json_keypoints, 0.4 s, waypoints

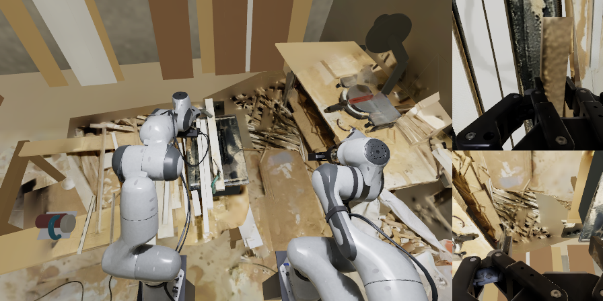R 347 -364 631, 49 0 -87, -2 100 -1, 88. L 682 211 309, 0 0 -100, 3 100 0, 26. Camera -144 38 1461, 54 -2 -84, -4 -100 0
{"right": {"points": [289.0, -363.5, 735.4, 348.4, -417.4, 631.2, 346.6, -309.8, 630.1]}, "left": {"points": [682.2, 210.9, 429.1, 682.4, 234.3, 309.2, 680.9, 187.9, 309.1]}}

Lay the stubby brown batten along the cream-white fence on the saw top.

{"left": {"points": [682.2, 211.7, 430.9, 681.9, 222.1, 310.9, 681.2, 202.1, 310.9]}}
